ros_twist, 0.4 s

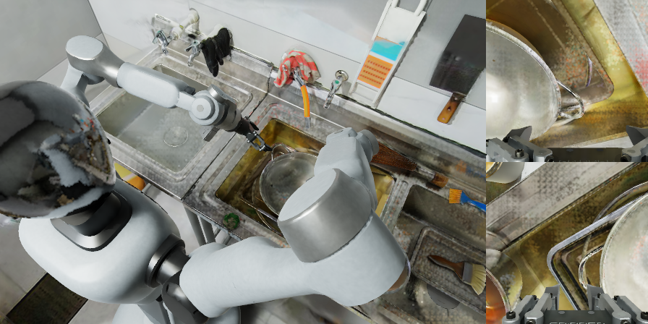R 368 -381 298, 1 -13 -99, 53 84 -10, 30. L 517 -75 262, 47 -40 -79, 54 83 -10, 102. Camera -53 -355 1132, 45 29 -85, 54 -84 -1

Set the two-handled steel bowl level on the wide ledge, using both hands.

right_twist: {linear: {x: 0.016, y: 0.002, z: -0.115}, angular: {x: 0.08, y: -0.02, z: 0.06}}
right_gripper: {position: 0.031}
left_twist: {linear: {x: 0.061, y: -0.034, z: -0.099}, angular: {x: 0.03, y: 0.05, z: -0.05}}
left_gripper: {position: 0.032}
